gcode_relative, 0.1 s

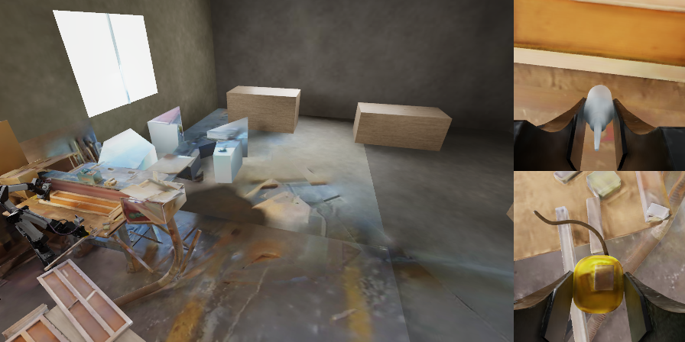R 260 -379 88, 85 13 -50, 13 -99 -5, 51. L 263 395 97, 50 27 -82, 44 -90 -3, 27. Camera -186 -2428 1556, 71 50 -50, 58 -82 0

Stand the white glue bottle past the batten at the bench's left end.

T1 G91 G1 X4.7 Y12.3 Z0.2 A0.0 B-0.1 C2.0 S35.9
T2 G91 G1 X-3.7 Y10.7 Z0.1 A-0.1 B-0.1 C1.8 S12.3
